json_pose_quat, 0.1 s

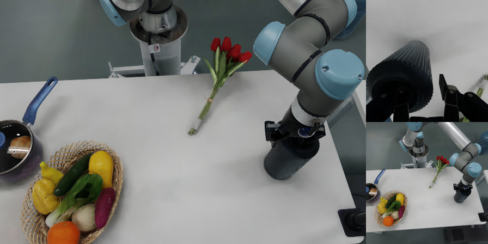R 411 576 167, -1 -1 -100, 34 -94 0, 46. Camera 796 459 858, -43 -19 -88, -41 91 1
{"arm": {"position": [0.411, 0.576, 0.167], "rotation": [0.003, 0.985, 0.173, -0.004], "gripper": 0.046}}

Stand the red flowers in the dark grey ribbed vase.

{"arm": {"position": [0.411, 0.576, 0.183], "rotation": [-0.003, 0.985, 0.173, -0.001]}}
